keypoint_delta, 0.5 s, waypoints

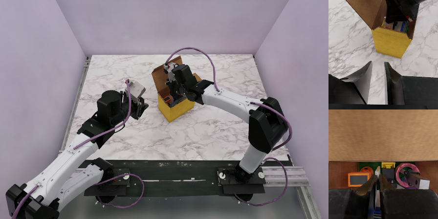R 41 701 483, -42 67 61, 83 0 56, 6. L -81 622 371, 61 34 72, 76 1 -65, 20. Camera 848, 0 88 48, 100 0 0

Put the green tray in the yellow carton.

R500503501506500504496500497 L500500500497500503504500497
